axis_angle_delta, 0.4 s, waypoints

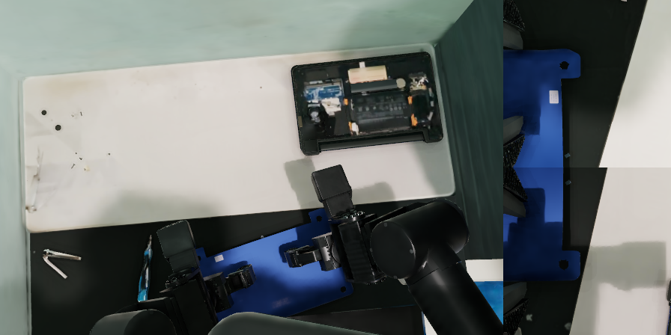R 213 -87 21, 7 16 -98, 23 -96 -15, 71. L 165 98 20, 15 -12 -98, 24 -96 16, 72. Camera 186 35 1186, 15 -1 -99, -8 -100 0

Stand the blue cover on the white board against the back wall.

right position: 0.7 0.6 0.5; rotation: 0.94 -0.28 -0.20 1.3; gripper: 7.0
left position: 1.4 0.0 0.5; rotation: 0.17 -0.79 -0.59 1.8; gripper: 7.0
